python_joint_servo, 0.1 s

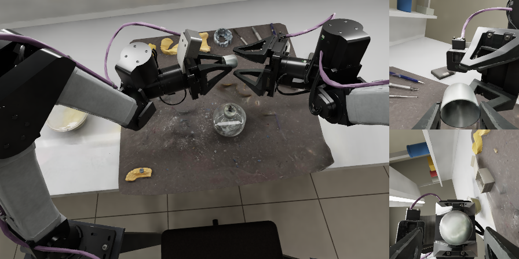R joints 21 113 56 40 -50 87, 405 -19 158, 30 94 -18, -22 -12 -97, 54. L joints -23 119 48 72 42 -15, 401 18 151, 42 -91 0, -88 -41 26, 33. Camera 58 4 556, 40 12 -91, 14 -99 -7
right.servo_j([0.363, 1.964, 0.981, 0.695, -0.875, 1.518])
right.gripper.move(0.054)
left.servo_j([-0.403, 2.085, 0.837, 1.248, 0.739, -0.262])
left.gripper.move(0.033)

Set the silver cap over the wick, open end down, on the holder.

right.servo_j([0.378, 1.982, 0.999, 0.684, -0.855, 1.535])
left.gripper.move(0.030)
